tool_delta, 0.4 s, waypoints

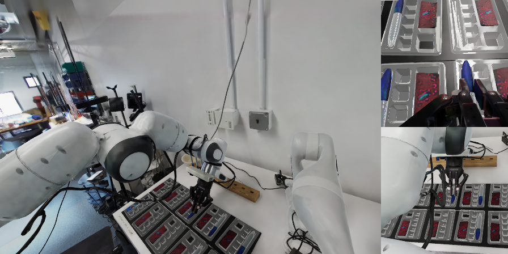R -78 601 542, -51 72 -48, -69 -1 72, 14. Camera 644, -5 34 94, 99 16 0

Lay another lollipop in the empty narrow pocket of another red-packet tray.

R499500501500500500489
